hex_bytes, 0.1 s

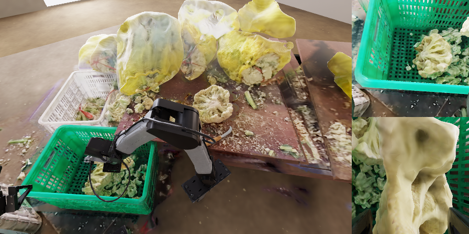R -280 692 306, -40 87 28, 2 -29 96, 69. L -507 538 139, -2 75 66, 100 -1 4, 97. Camera 1042, 0 78 62, 100 -1 0

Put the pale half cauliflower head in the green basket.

8057FF7F1800800800A16800800800800800800000
